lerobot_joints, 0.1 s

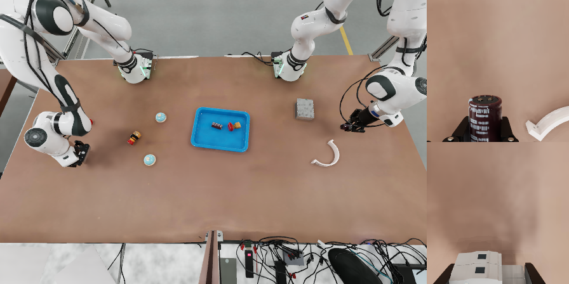R joints -7 32 -9 -113 -19 145 -82, 591 -731 45, -2 -26 -96, 99 -12 1, 68. L joints 15 11 12 -138 -6 148 -47, 437 761 96, 1 -2 -100, 99 -17 1, 32. Camera 816 24 948, -33 -1 -94, 0 100 -1
{"right_j1.pos": -7.2, "right_j2.pos": 32.4, "right_j3.pos": -8.9, "right_j4.pos": -112.7, "right_j5.pos": -19.1, "right_j6.pos": 145.5, "right_j7.pos": -81.7, "right_grip.pos": 78, "left_j1.pos": 15.0, "left_j2.pos": 10.8, "left_j3.pos": 11.8, "left_j4.pos": -138.4, "left_j5.pos": -6.2, "left_j6.pos": 148.3, "left_j7.pos": -47.5, "left_grip.pos": 37}

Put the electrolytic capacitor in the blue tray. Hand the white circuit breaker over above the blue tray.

{"right_j1.pos": -4.0, "right_j2.pos": 24.6, "right_j3.pos": -8.2, "right_j4.pos": -115.7, "right_j5.pos": -17.1, "right_j6.pos": 136.7, "right_j7.pos": -71.1, "right_grip.pos": 32, "left_j1.pos": 6.0, "left_j2.pos": 1.9, "left_j3.pos": 7.3, "left_j4.pos": -148.4, "left_j5.pos": -0.7, "left_j6.pos": 149.9, "left_j7.pos": -65.5, "left_grip.pos": 0}
